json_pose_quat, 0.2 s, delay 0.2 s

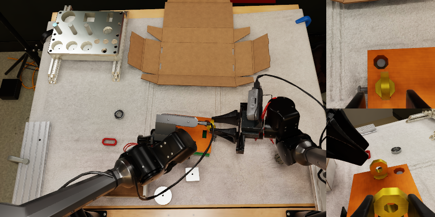R 255 -62 112, 17 96 -22, 97 -21 -15, 29. L 237 63 116, 63 -9 -77, -14 -99 0, 35. Camera 11 33 853, 37 6 -93, 0 -100 -7
{"right": {"position": [0.255, -0.062, 0.112], "rotation": [0.437, -0.637, -0.454, -0.444], "gripper": 0.029}, "left": {"position": [0.237, 0.063, 0.116], "rotation": [0.024, 0.938, -0.066, 0.339], "gripper": 0.035}}

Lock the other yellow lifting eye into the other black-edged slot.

{"right": {"position": [0.248, -0.051, 0.107], "rotation": [0.426, -0.593, -0.494, -0.472], "gripper": 0.006}, "left": {"position": [0.238, 0.063, 0.116], "gripper": 0.034}}
